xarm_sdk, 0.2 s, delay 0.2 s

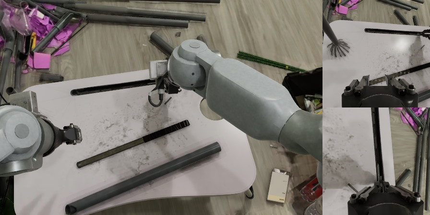R 756 -39 12, 47 13 -88, 89 -5 46, 5. L 556 203 136, 38 -18 -91, -2 -98 18, 36. Camera 138 68 981, 48 -8 -87, -16 -99 0
right.set_servo_cartesian([755.5, -38.8, 11.7, 152.2, -8.0, 90.7])
right.set_gripper_position(45)
left.set_servo_cartesian([555.6, 203.3, 135.9, 168.6, -22.2, 3.0])
left.set_gripper_position(316)

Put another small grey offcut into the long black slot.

right.set_servo_cartesian([755.6, -38.0, 12.2, 152.3, -8.0, 90.6])
right.set_gripper_position(150)
left.set_servo_cartesian([555.8, 203.2, 136.0, 168.7, -22.1, 2.9])
left.set_gripper_position(327)
